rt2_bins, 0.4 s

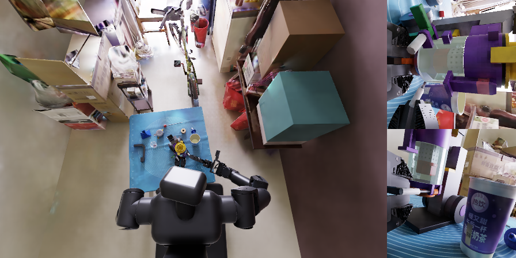R 319 -11 78, 44 89 -11, 17 -20 -97, 10. L 313 69 72, 96 -11 -24, -12 -99 -2, 10. Camera 74 -34 1341, 35 0 -94, -2 -100 -1

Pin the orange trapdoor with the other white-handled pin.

0 130 129 128 128 128 128 255 128 128 128 128 128 128 255
